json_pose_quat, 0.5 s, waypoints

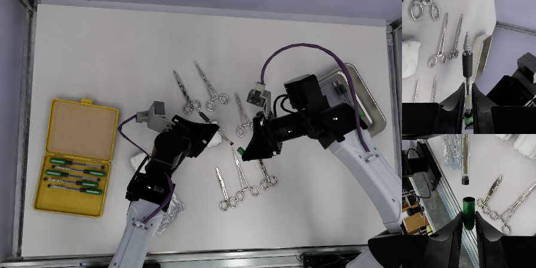R 327 -6 144, -22 78 -59, 45 -46 -77, 15. L 391 81 140, 70 -56 -45, 35 -28 89, 7. Camera 303 199 850, 10 -13 -99, -1 -99 13
{"right": {"position": [0.327, -0.006, 0.144], "rotation": [0.453, -0.853, -0.258, -0.007], "gripper": 0.015}, "left": {"position": [0.391, 0.081, 0.140], "rotation": [0.473, 0.767, 0.369, 0.227], "gripper": 0.007}}

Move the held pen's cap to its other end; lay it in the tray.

{"right": {"gripper": 0.000}, "left": {"position": [0.393, 0.080, 0.144], "rotation": [0.459, 0.761, 0.377, 0.261], "gripper": 0.000}}
